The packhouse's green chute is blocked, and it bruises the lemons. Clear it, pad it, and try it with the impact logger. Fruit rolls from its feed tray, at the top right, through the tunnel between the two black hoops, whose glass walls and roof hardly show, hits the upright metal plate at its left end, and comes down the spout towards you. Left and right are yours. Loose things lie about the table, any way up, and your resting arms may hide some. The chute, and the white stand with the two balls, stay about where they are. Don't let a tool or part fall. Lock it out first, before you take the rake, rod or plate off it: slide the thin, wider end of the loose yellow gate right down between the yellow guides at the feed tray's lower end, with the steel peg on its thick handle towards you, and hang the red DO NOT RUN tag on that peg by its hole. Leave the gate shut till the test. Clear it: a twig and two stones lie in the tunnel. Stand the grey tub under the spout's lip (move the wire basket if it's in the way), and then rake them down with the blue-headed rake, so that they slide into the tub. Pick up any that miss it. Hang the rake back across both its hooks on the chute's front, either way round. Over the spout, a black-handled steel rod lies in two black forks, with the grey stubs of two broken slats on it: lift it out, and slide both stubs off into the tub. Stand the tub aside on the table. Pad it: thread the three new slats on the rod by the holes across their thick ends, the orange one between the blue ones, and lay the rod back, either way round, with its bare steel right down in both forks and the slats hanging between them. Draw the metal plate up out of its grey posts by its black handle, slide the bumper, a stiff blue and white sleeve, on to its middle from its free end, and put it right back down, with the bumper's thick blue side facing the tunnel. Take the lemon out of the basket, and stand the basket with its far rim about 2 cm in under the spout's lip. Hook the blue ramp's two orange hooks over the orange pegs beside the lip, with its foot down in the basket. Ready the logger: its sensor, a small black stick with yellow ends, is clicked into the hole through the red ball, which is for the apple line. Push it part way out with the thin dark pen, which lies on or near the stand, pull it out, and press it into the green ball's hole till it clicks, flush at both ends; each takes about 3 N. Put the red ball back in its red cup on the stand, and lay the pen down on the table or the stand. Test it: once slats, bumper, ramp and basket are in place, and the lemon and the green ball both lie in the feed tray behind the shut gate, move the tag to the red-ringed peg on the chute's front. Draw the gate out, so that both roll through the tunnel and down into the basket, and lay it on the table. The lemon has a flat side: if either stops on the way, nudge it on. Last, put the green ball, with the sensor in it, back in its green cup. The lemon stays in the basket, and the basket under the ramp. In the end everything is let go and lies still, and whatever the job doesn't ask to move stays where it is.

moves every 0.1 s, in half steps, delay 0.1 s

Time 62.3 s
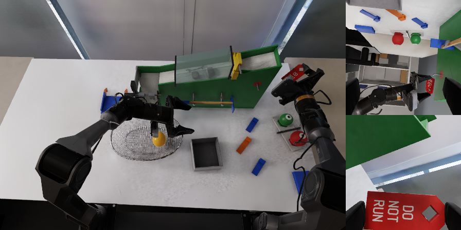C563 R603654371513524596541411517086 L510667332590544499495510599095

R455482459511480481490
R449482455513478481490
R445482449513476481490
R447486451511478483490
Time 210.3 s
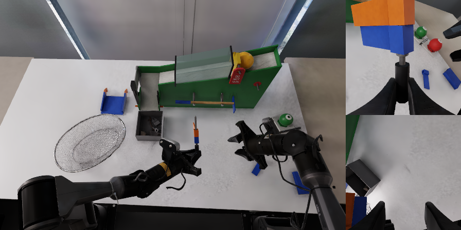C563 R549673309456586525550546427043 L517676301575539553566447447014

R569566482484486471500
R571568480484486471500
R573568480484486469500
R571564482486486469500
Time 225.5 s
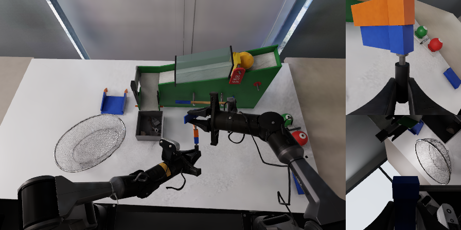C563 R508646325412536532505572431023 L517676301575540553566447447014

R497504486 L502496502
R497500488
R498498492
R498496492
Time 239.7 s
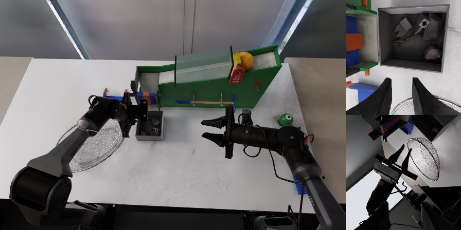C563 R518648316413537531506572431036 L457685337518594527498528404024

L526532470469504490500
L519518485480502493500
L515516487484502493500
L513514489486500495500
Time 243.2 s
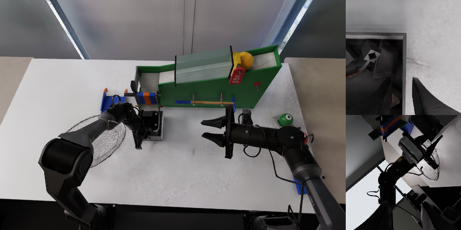C563 R518648316413537531506572431036 L467707329527596500498501400024

L506518494
L502512492
L502508492
L500508492
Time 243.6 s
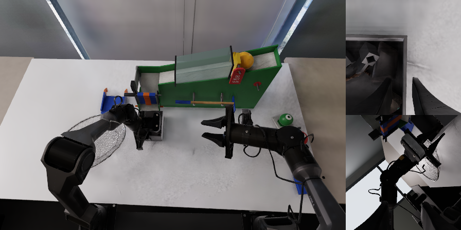C563 R518648316413537531506572431036 L467709328527596500498501400024

L502506494
L502506494500502502477
L502504494500502502477
L500504496500502502491
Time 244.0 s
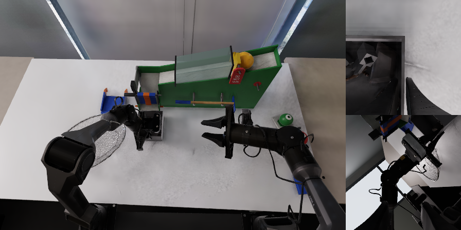C563 R518648316413537531506572431036 L468709328527596500497501400003

L498504496
L498504496
L498502496
L498502496
L498502496
L498502496
L498502496
hold
L499494478
L497486458
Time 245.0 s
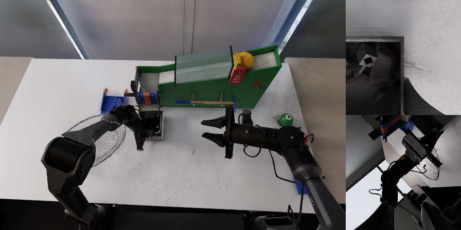C563 R518648316413537531506572431036 L468709328527596501497502400003

L511472441498496500498
L524458436500492498498
L526458458502492498498
L544464471504488496498
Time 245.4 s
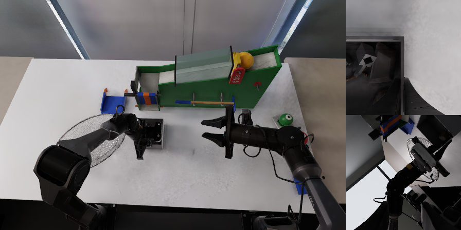C563 R518648316413537531506572431036 L469707315524597497497498400003

L563470480508482494498
L577474477508478494498
L585476477508476494498
L587476479510476491498
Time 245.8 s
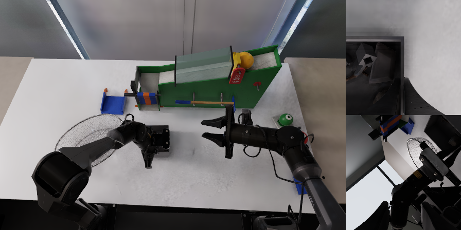C563 R518648316413537531506572431036 L479706307523597498504497400003

L587476479510476491498
L589474481510476491498
L589474481508476492498
L593472484507476490498
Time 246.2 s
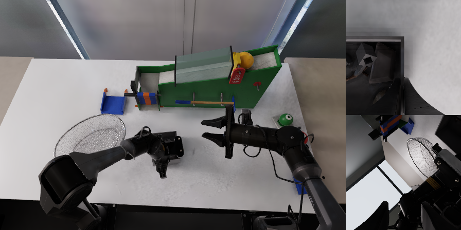C563 R518648316413537531506572431036 L490707299521598501514498401003

L597472484507476488498
L599472482507476488498
L599472482507478488498
L601470480507478488498
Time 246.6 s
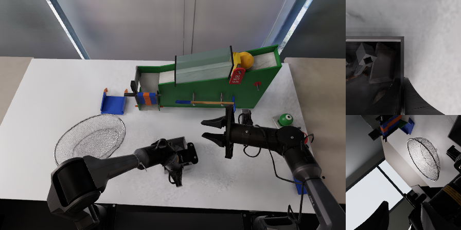C563 R518648316413537531506572431036 L504707291520598504525499403003

L599470480507478488498
L593470480505478488498
L573472488503482490498
L562478492503486490498
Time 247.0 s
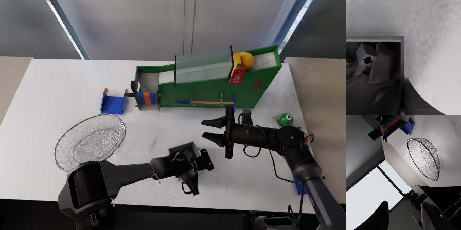C563 R518648316413537531506572431036 L514707286520598508533501406003

L554484497503488490498
L552486499503490490498
L550484501503490490498
L548480505503492488498
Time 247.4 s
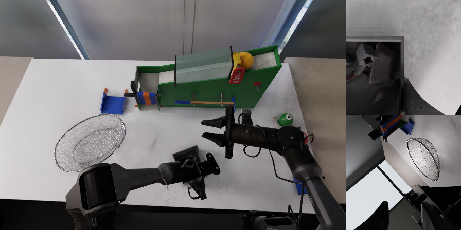C563 R518648316413537531506572431036 L518709284519598509537501407003

L539482508503494488498
L531486508503496490498
L527492510501496490498
L525496511501496490498
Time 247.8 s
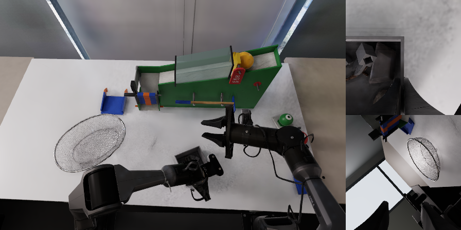C563 R518648316413537531506572431036 L520709283521597510538502408003

L523502511502496492498
L521500511502496494498
L517498509500498494498
L514498507500498496516
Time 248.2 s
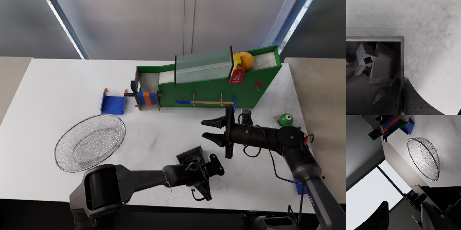C563 R518648316413537531506572431036 L522709284523597511539501408003

L512498507500498496516
L513496509500498496511
L515488509502496494500
L515488509502498494500
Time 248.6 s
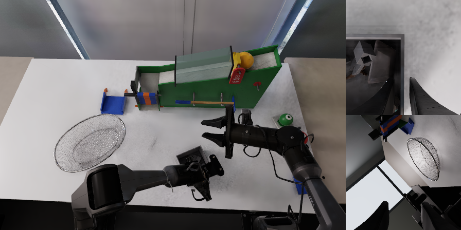C563 R518648316413537531506572431036 L522711284521597511539502408018

L513488509502498494500
L510490507
L506494504
L502496502
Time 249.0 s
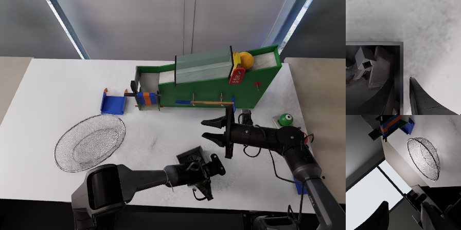C563 R518648316413537531506572431036 L523710284524597511539501408018

hold
hold
L490466499
L482432495
L451416511502488500515
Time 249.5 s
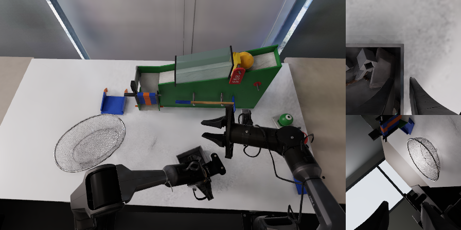C563 R518648316413537531506572431036 L523706284525596512539501408018

L424418531504478498515
L412442541504472500507
L406464544506472502500
L412476539506472502500
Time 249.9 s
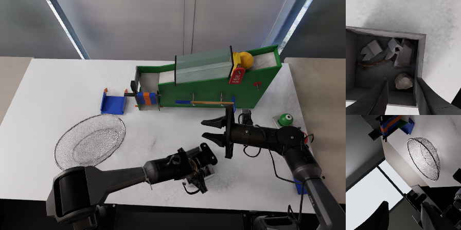C563 R518648316413537531506572431036 L513692290527595518551502414032

L437488524504482504500
L439486526502482502500
L434482532504480502500
L422478537504474502500
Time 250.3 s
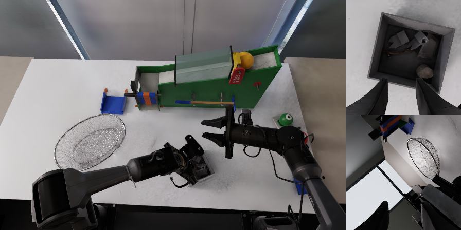C563 R518648316413537531506572431036 L504688296526593524561503421032

L439486526502482502500
L439486526502482502500
L436484532504480502500
L426478538504476502500
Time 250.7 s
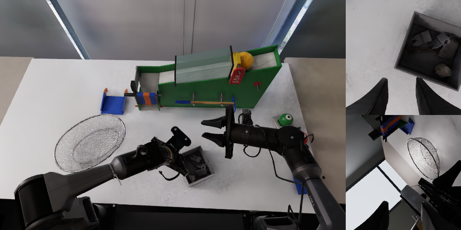C563 R518648316413537531506572431036 L495684302525592530570504428032

L444486527502482504500
L446486529502482502500
L442484538502480502500
L433478546504474500500
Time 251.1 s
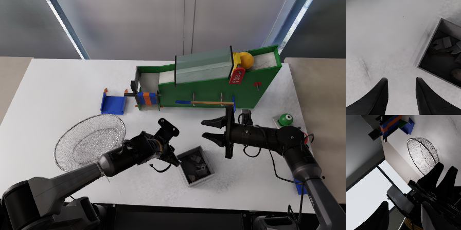C563 R518648316413537531506572431036 L487679309523590536578505437032

L448486531502482502500
L454482535502484502500
L452478543504480500500
L447470555506476500500
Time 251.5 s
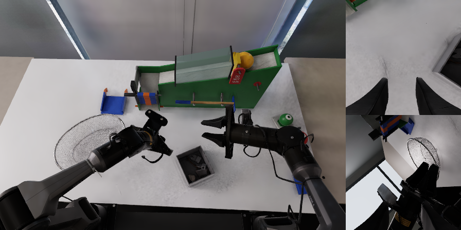C563 R518648316413537531506572431036 L479676317519589540585505448032

L462476540504484500500
L465476544504484500500
L461474550504482500500
L456470563504478498500
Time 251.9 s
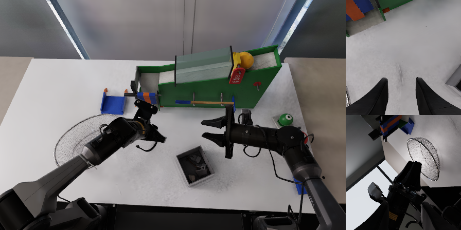C563 R518648316413537531506572431036 L474670325517587546591505458032

L469484544500484500500
L471486544500484500500
L469484550500482500500
L464478564502478498500
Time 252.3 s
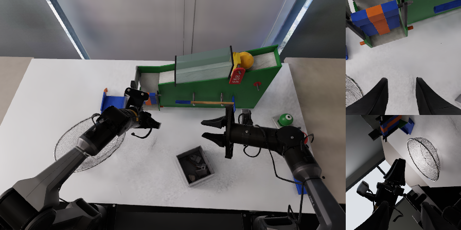C563 R518648316413537531506572431036 L468666335513585550595505468032

L473486546502484498500
L475486546500482498500
L471482554500480498500
L470478562502478498500
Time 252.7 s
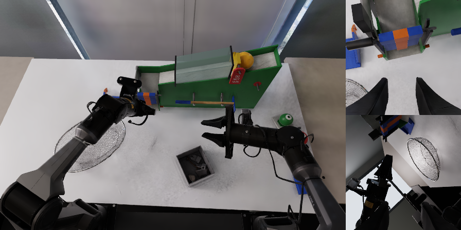C563 R518648316413537531506572431036 L464662345509584554598503478032

L473484546502482498500
L476490537500484500500
L478492533500486500500
L480492531500488500500
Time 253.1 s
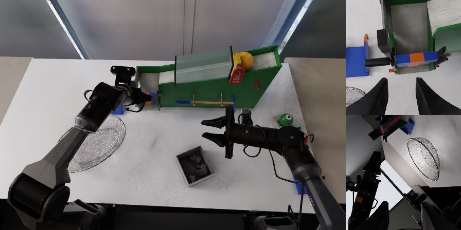C563 R518648316413537531506572431036 L460658353506582557599502488032

L482494527498490500500
L485498523498492500500
L487500517498492500500
L489502513498492500500
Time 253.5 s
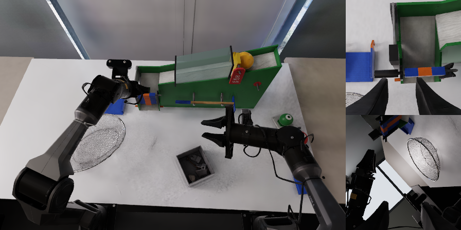C563 R518648316413537531506572431036 L458656357504581558600501492032

L491502513498494500500
L489500513498494502500
L489500515498494502500
L490504509496494502500
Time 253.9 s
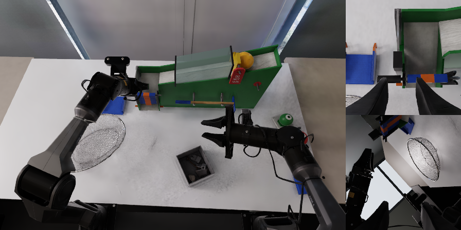C563 R518648316413537531506572431036 L457655360503581559600500495032

L494506502
L496508498
L496508498
L498508500
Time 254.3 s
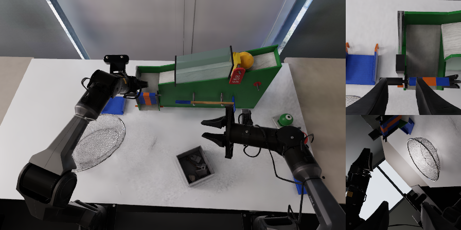C563 R518648316413537531506572431036 L456655360502581559600500497032

L498508500
L498506498
hold
hold
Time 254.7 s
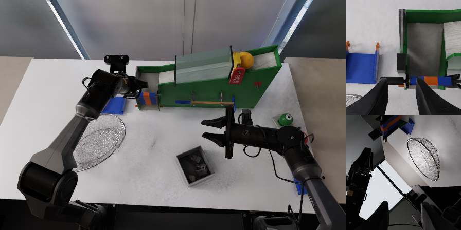C563 R518648316413537531506572431036 L456655360501582557600501497032

hold
hold
L501522516
L500540530
L502542532
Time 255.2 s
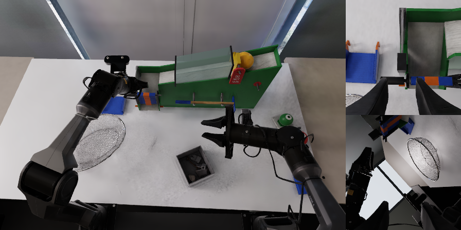C563 R518648316413537531506572431036 L456658362500582557600501497032

L500542530
L500538526
L499534524502502500500
L499530520
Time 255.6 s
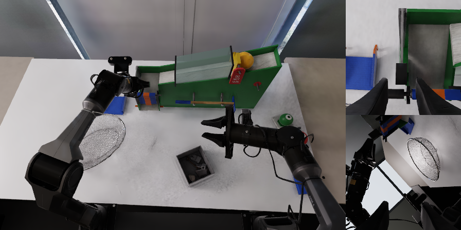C563 R518648316413537531506572431036 L456664366501582557600501497032

L499524514
L499520510
L499520510
L499520510
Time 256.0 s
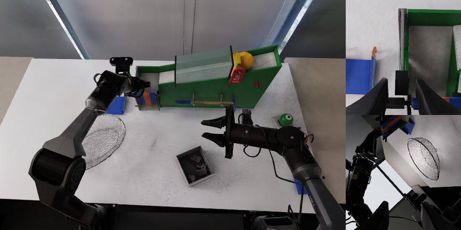C563 R518648316413537531506572431036 L456666369501582558600501498032

L499520512
L501520510
L500514508
L500508504
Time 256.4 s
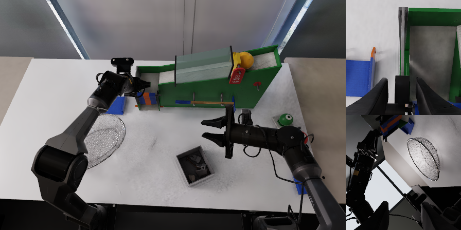C563 R518648316413537531506572431036 L456669370501582557600501498032

L498504502
L498504502
L498504502502502500475
L500504502502502500475
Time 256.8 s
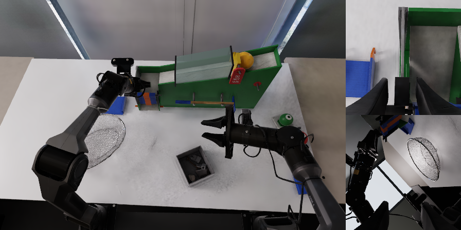C563 R518648316413537531506572431036 L456669370501582557600501497019

L500504500500502500488
L500504498500500500494
L500502498500500500494
L500504498498500498494
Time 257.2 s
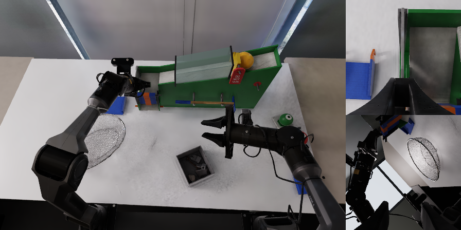C563 R518648316413537531506572431036 L456669371501581558600501497014

hold
hold
hold
hold
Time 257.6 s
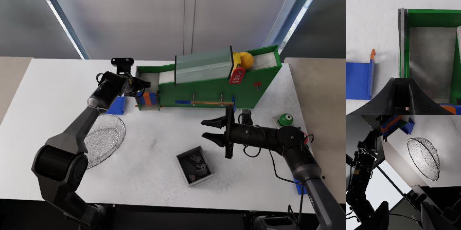C563 R518648316413537531506572431036 L456669371501581558600501496014

hold
R521518513505502488540 L500486498
R543536523513502477540 L500470498
R552544529514502471539 L500462498
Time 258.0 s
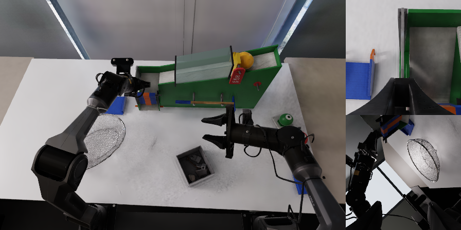C563 R522650317415541534510574434076 L456668370501582557600501497014

R558552531514500467520 L500450500
R564556532514500465507 L500442498
R562550532514500467500 L500442498
R566550530514498465500 L500434498
